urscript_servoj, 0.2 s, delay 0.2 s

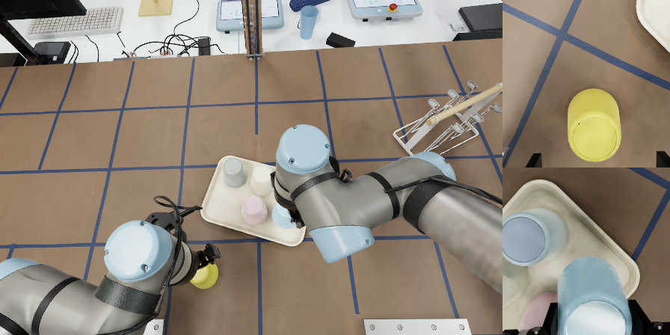R joints 112 -87 121 -124 -90 85, 371 -82 129, 0 0 -100, -89 -45 0, 61. L joints -110 -70 -140 -60 90 -47, 231 145 126, 0 0 -100, 45 -89 0, 87. Camera 181 -22 795, 42 4 -91, -2 -100 -5
servoj([1.9577, -1.5167, 2.1064, -2.1708, -1.5709, 1.4814]) # right
rq_move(78) # right
servoj([-1.9126, -1.2277, -2.4429, -1.0501, 1.5624, -0.8155]) # left
rq_move(1) # left

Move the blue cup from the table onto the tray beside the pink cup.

servoj([1.9623, -1.4992, 2.1198, -2.2029, -1.5730, 1.4859]) # right
rq_move(196) # right
servoj([-1.9093, -1.2414, -2.4663, -1.0088, 1.5636, -0.8123]) # left
rq_move(0) # left
